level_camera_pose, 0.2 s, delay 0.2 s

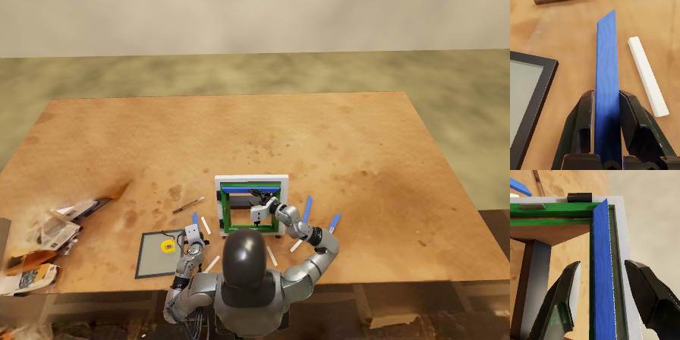R -13 771 388, -75 32 57, 1 -87 50, 41. L -259 1021 321, -21 66 72, 96 -2 29, 22. Camera 1034, 0 84 55, 100 0 0
R497693347425532557501413550041 L435755330479566572596498529022

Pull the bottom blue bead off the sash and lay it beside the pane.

R497694350425531558502413550040 L435755330479566572595498530045
